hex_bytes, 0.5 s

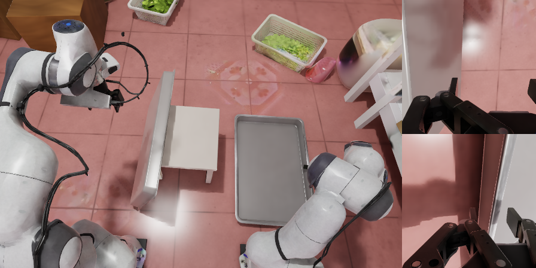R 588 1217 419, -52 77 37, -82 -57 5, 44. L -320 760 472, -5 100 -6, -100 -5 4, 88. Camera 1259, 2 89 45, 100 -3 0

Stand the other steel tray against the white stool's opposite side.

80180A7F680080080080B85B9207B48737A77FA007
